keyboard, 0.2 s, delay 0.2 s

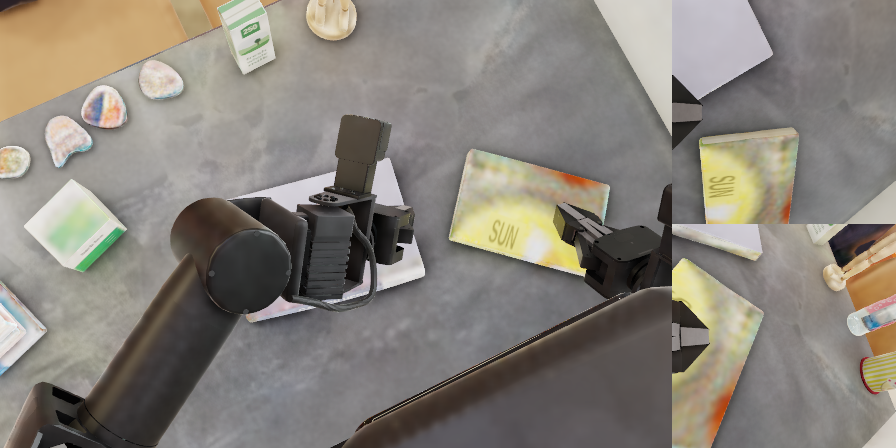R 285 827 161, -43 64 64, 90 31 30, 0. L 82 825 161, 46 83 31, 88 -38 -30, 0. Camera 919, 0 98 18, 100 0 0

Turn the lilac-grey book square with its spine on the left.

R> a15 f1 w5 q1 l1 L> a9 s9 k1 q2 j1
